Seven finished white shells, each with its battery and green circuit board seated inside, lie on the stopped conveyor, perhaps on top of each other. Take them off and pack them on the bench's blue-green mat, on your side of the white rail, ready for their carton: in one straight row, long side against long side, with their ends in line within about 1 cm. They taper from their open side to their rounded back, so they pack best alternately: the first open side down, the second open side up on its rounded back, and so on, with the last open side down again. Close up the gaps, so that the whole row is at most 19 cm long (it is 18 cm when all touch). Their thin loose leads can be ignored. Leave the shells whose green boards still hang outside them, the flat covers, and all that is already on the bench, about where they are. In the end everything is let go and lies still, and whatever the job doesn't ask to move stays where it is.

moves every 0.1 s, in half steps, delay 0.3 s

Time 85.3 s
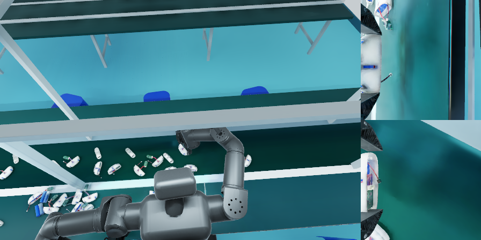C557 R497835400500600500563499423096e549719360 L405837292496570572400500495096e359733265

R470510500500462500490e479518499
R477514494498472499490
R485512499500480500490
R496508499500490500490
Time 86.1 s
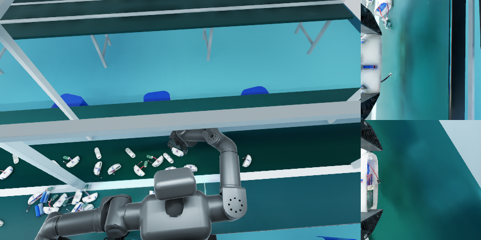C557 R488838399500600500590500456096e541724360 L404837292496570572400500494096e360734264

hold
R499526504 L500530500
R502554507501498498490 L500558500499502502490
R504558499 L504556501
R502548494 L503542503
R501530498 L503528503
R501518498 L501518503
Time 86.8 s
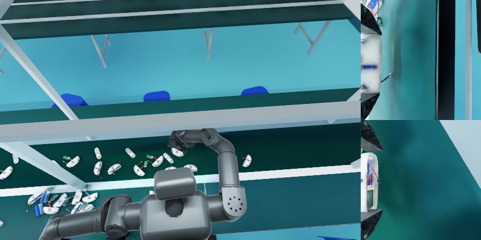C557 R488846400501600500590499457096e539727360 L404845292496570571400499495096e361738263

R500510500 L501508503
R500506500 L503504503
R500502500500500500514e492496499 L503502503500500500514
R501502498500500500513e492494499 L504502501500500500514
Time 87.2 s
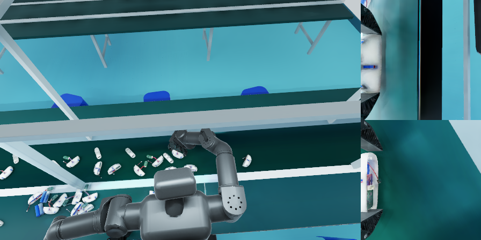C557 R487850400501600500590499457096e537731359 L404849292496570571400499495096e362741262

R503502499500498500510 L504502501501500498511
R500498500500500500505 L504502501501500498506
hold
hold
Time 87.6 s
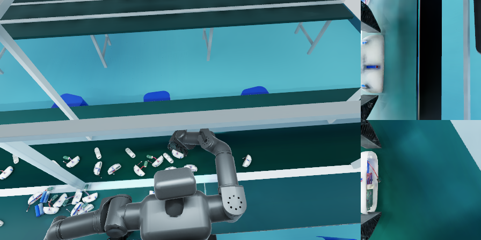C557 R488851400501600500590499457107e536731359 L404849292496570571400499495107e362742262

hold
hold
L500498500
R500498500 L500496500
